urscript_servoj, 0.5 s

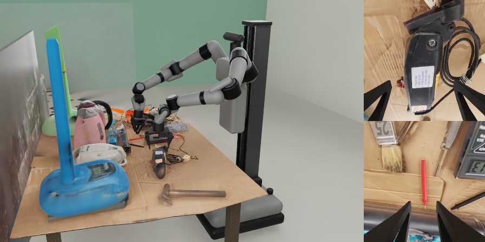R joints -51 31 -51 -68 -79 -60 -39, 512 -185 53, 15 0 -99, -6 100 -1, 36. L joints -54 44 -63 -98 -17 31 -72, 478 167 97, 1 0 -100, -98 19 -1, 89. Camera 914 1700 813, -32 -88 -34, -94 34 0
servoj([-0.8942, 0.5448, -0.8965, -1.1786, -1.3726, -1.0543, -0.6805]) # right
rq_move(154) # right
servoj([-0.9476, 0.7753, -1.1041, -1.7058, -0.2934, 0.5424, -1.2572]) # left
rq_move(3) # left

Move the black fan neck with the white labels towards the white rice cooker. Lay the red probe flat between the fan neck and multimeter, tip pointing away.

servoj([-0.8845, 0.5473, -0.8997, -1.1828, -1.3720, -1.0486, -0.6784]) # right
rq_move(155) # right
servoj([-0.9452, 0.7719, -1.1041, -1.7016, -0.2934, 0.5382, -1.2582]) # left
